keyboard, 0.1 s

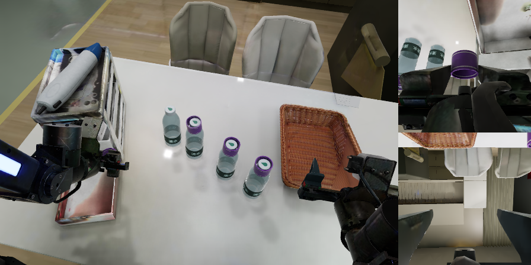R 289 424 236, 16 25 95, -99 -1 17, 84. L -211 539 319, 16 75 64, -98 7 17, 43. Camera 693, 2 80 60, 100 -3 0

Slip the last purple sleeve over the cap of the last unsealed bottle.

L> d16 r18 w9 e6 j1 x13
